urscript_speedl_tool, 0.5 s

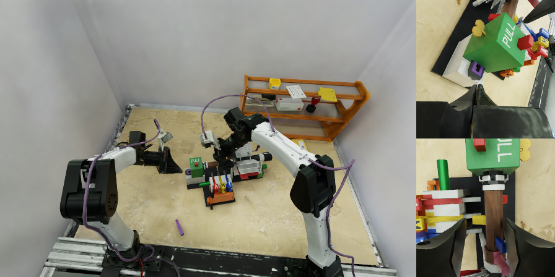R 50 690 415, -64 75 -15, -14 8 99, 48. L -104 721 405, 91 37 16, 38 -64 -66, 0. Camera 819, 1 79 62, 100 -2 0

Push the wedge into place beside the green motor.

speedl(in_tool([-0.001, 0.003, -0.004, -0.01, 0.01, 0.01]), a=5) # right
rq_move(113) # right
speedl(in_tool([0.000, 0.001, -0.001, 0.00, 0.00, 0.00]), a=5) # left
rq_move(255) # left
